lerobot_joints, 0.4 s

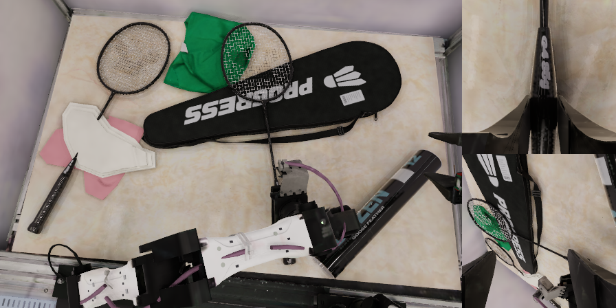R joints -28 82 75 -54 -22 56, 333 -378 217, 56 13 -82, -80 -17 -57, 76. L joints -70 140 116 -65 -34 -82, 224 -110 19, 51 19 -84, 24 -97 -7, 26. Camera 149 3 776, 25 3 -97, 10 -99 -1
{"right_j1.pos": -27.9, "right_j2.pos": 82.1, "right_j3.pos": 74.9, "right_j4.pos": -53.7, "right_j5.pos": -22.1, "right_j6.pos": 55.6, "right_grip.pos": 88, "left_j1.pos": -69.9, "left_j2.pos": 140.1, "left_j3.pos": 116.0, "left_j4.pos": -65.2, "left_j5.pos": -34.2, "left_j6.pos": -82.4, "left_grip.pos": 29}

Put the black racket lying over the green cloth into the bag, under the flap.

{"right_j1.pos": -18.9, "right_j2.pos": 76.2, "right_j3.pos": 57.4, "right_j4.pos": -30.5, "right_j5.pos": -20.5, "right_j6.pos": 67.8, "right_grip.pos": 46, "left_j1.pos": -69.7, "left_j2.pos": 136.0, "left_j3.pos": 118.8, "left_j4.pos": -71.0, "left_j5.pos": -33.8, "left_j6.pos": -80.9, "left_grip.pos": 0}
